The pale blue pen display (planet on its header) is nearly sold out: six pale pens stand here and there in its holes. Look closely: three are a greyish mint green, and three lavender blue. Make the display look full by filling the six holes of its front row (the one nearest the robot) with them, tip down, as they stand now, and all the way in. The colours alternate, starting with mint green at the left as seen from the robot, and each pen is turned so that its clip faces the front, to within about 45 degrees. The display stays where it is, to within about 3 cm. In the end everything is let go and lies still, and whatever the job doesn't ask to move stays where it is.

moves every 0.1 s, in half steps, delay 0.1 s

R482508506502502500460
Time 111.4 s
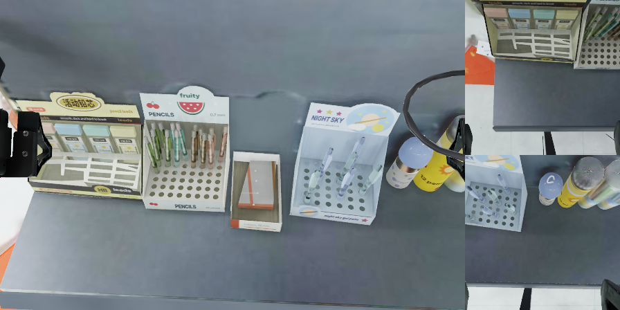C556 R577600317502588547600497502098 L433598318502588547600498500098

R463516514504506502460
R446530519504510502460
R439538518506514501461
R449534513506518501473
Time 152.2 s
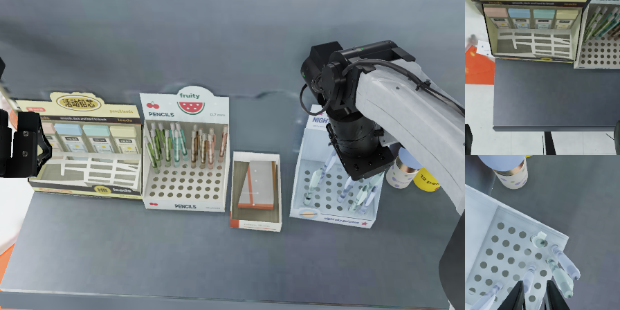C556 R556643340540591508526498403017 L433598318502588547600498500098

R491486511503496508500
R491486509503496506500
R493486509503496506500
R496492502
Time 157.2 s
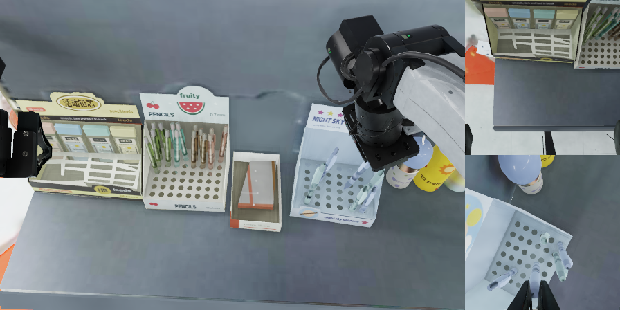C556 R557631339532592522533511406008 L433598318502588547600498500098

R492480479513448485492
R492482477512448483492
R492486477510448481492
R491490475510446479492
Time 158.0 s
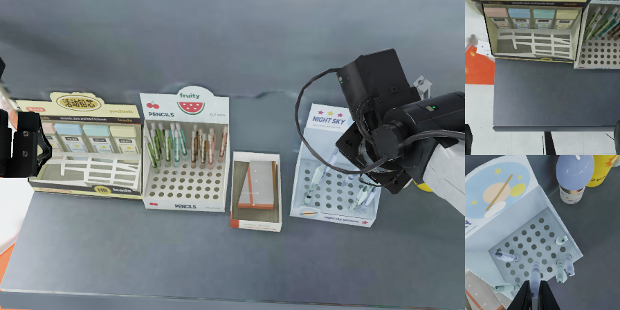C556 R554629336524583551575518436008 L433598318502588547600498500098

R487498471508446479492
R483502472508444481492
R483504472506444481492
R484508475506444479492
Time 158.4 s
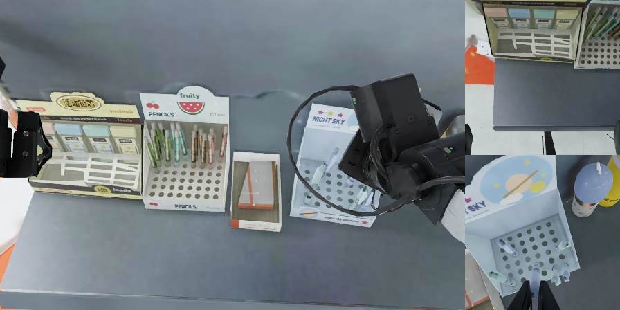C556 R553629334517578561589514457008 L433598318502588547600498500098

R484514477506444479492
R488518481500458484492
R490520485495472490492
R495518490495486494492
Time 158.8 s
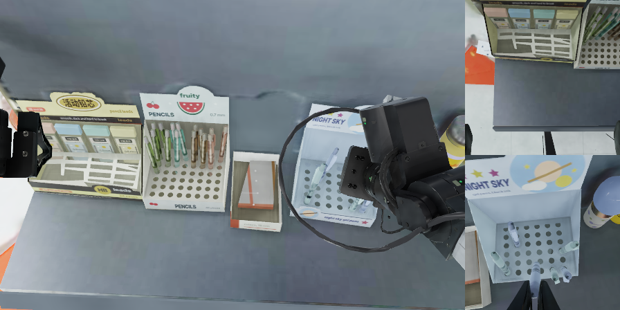C556 R551631332509575566598506480008 L433598318502588547600498500098

R497520492494492497492
R497524494494496499492
R497522494494496499492
R497516492
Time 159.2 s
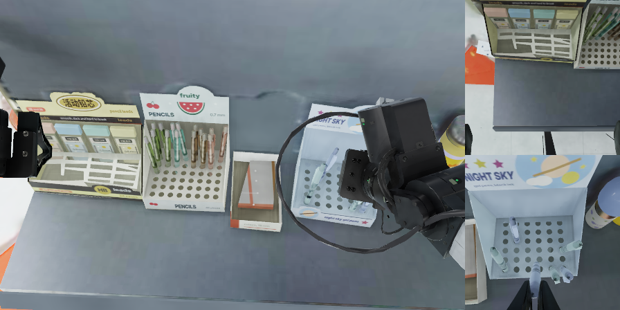C556 R551632332508576564599504484008 L433598318502588547600498500098

R499512492
R499510492
R499510492
R499510492
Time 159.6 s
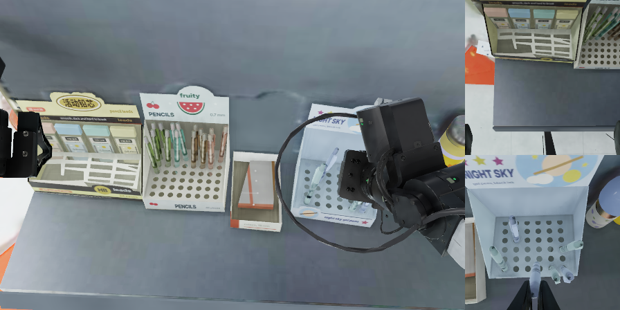C556 R550633332508577564599503484008 L433598318502588547600498500098

R499508492
R500502496
hold
R500496500
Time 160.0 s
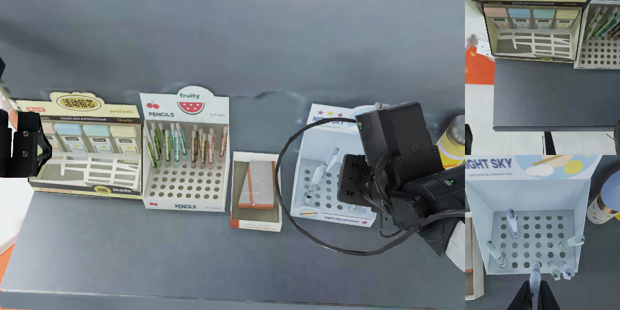C556 R550635331507578562599503485008 L433598318502588547600498500098

R500496500
R500496498
R500496498
hold
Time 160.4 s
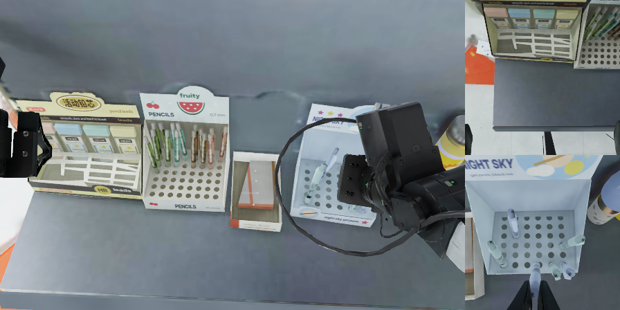C556 R550634331507577563599503485008 L433598318502588547600498500098

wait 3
R502502500
R504502502
R504506502498502498492
R502512504
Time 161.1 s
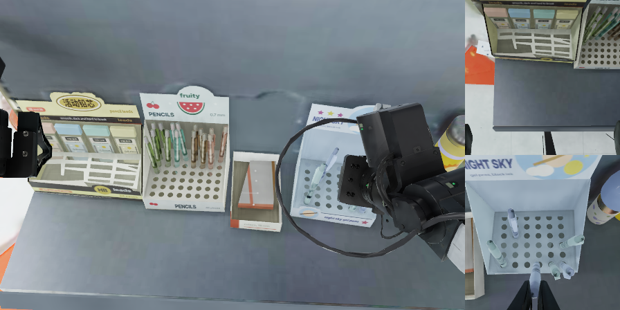C556 R550634331507577563599503485008 L433598318502588547600498500098

R502510504
R502512502
R502510502
R502510502
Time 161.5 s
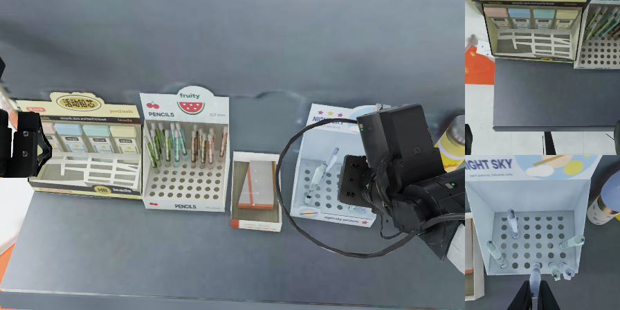C556 R550635331507577563599503485008 L433598318502588547600498500098

R502508502
R502508502
R502508502
R502506502
R502504502
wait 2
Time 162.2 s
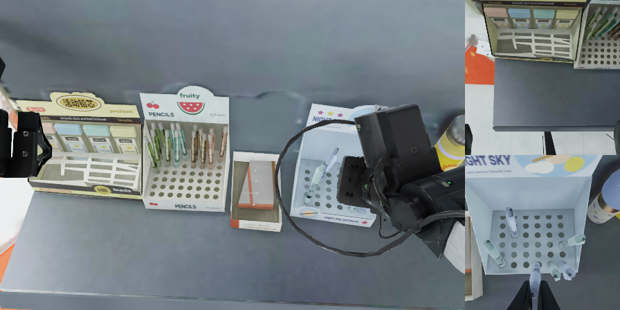C556 R551636331508578562599503485008 L433598318502588547600498500098

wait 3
R502506500498500500492
R502510500496500498492
R502516500494500499492
R500518502494500499492
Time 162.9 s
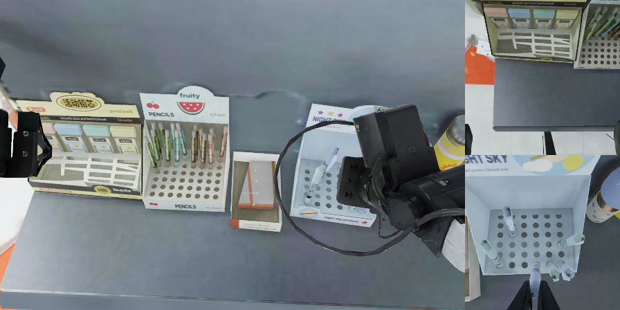C556 R551637332508579561599502484008 L433598318502588547600498500098

R500516500494500499492
R500516500494500499492
R500514504
R499514508
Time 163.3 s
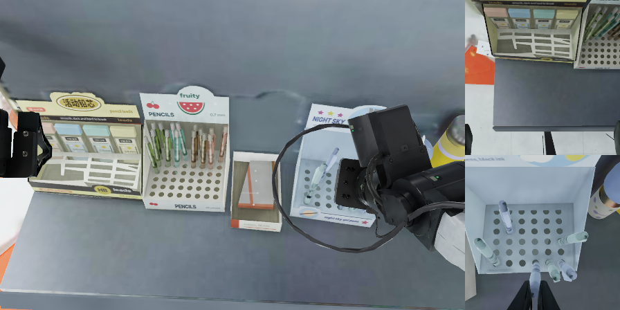C556 R551640332509580559599500484008 L433598318502588547600498500098

R499510506
R498512504496500498492
R500514504
R499514506496500498492
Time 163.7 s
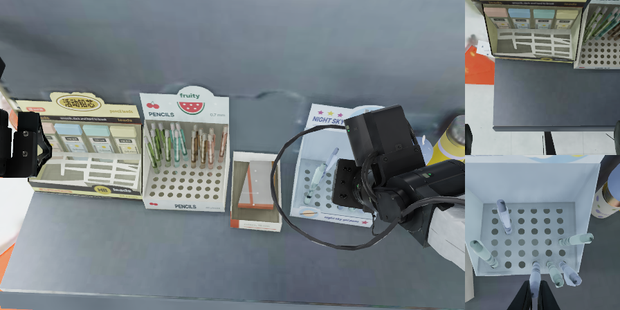C556 R551642333510581557599499484008 L433598318502588547600498500098

R499512506
R500512504496500498492
R500512502
R500512502496500498492
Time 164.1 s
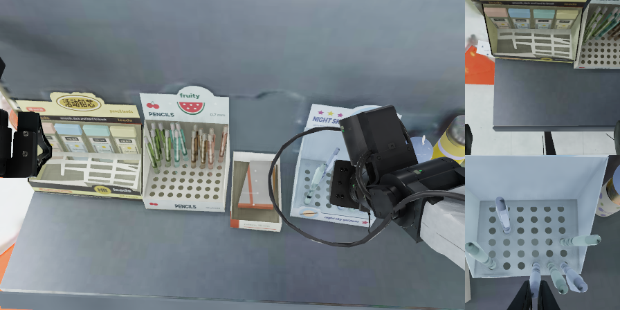C556 R550645334511582556599498484008 L433598318502588547600498500098

R500510502
R500510500496500498492
R500510500
R502512500494500499492
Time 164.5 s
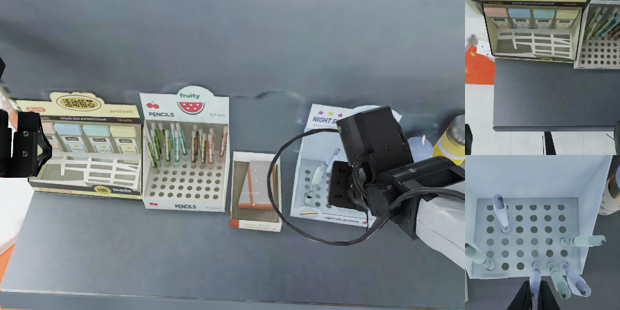C556 R550646334511583555599497484008 L433598318502588547600498500098

R500500500500500500492
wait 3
R500502500500500500514
R500502500500500500509
R502484496504500502506
R501466492508500503500
R499446486515498505500
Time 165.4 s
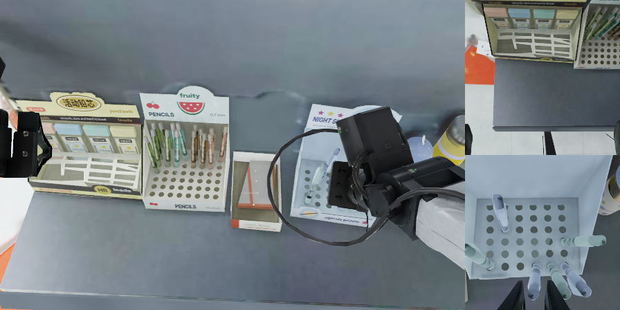C556 R550646334511583555599497484018 L433598318502588547600498500098

R496428482521496506500
R516444498515492507500
R534468515508486503500
R547490524502476500500
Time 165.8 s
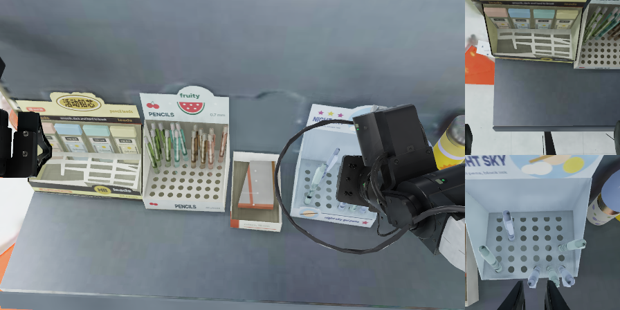C556 R551638333509578562599502484018 L433598318502588547600498500098

R539492524502466502500
R524498518500462502500
R510502515500460502500
R501506512500460502500
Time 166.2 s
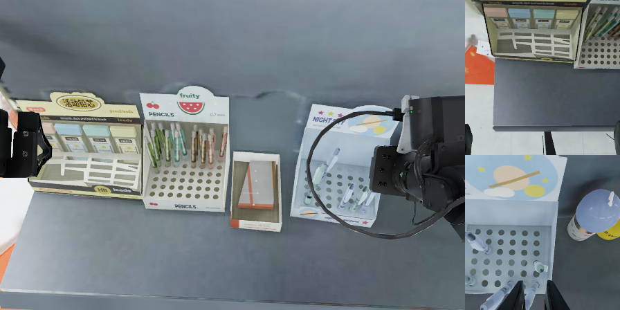C556 R563637337505577564600501490018 L433598318502588547600498500098

R499506510500464502500
R497506508502468502500
R493504507502474504500
R488508503500480504500
